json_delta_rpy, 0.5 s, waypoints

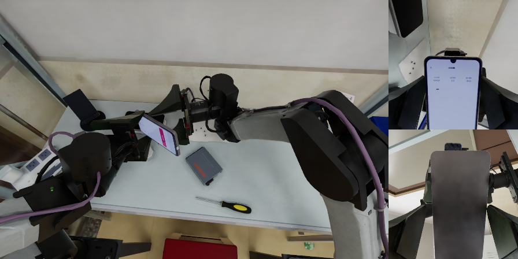R 297 123 169, -26 97 -1, -33 -9 -94, 87. L 303 168 156, 94 -4 -35, 35 10 93, 75. Camera 54 2 560, 52 6 -85, 7 -100 -3

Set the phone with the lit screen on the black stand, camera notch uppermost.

{"right": {"position": {"x": 23.7, "y": -44.0, "z": 0.1}, "rotation": {"roll": -0.6, "pitch": -0.8, "yaw": -1.5}}, "left": {"position": {"x": 4.6, "y": 3.1, "z": 4.2}, "rotation": {"roll": 1.9, "pitch": -0.1, "yaw": 0.3}, "grip": 0.40}}
